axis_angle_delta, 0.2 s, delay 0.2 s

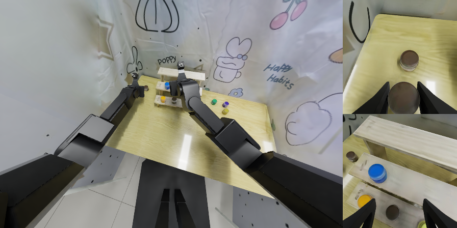R 602 -4 190, 75 18 -64, 24 -97 -1, 60. L 687 244 62, 77 -7 -63, -10 -99 -2, 34. Base. Camera 218 26 573, 48 0 -88, 3 -100 1

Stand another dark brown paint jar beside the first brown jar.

right position: 1.0 4.3 -0.5; rotation: -0.30 0.93 0.22 0.4; gripper: 6.0
left position: 0.0 0.2 -3.3; rotation: -0.70 0.50 0.52 0.6; gripper: 2.8
base: 0.0 0.0 0.0
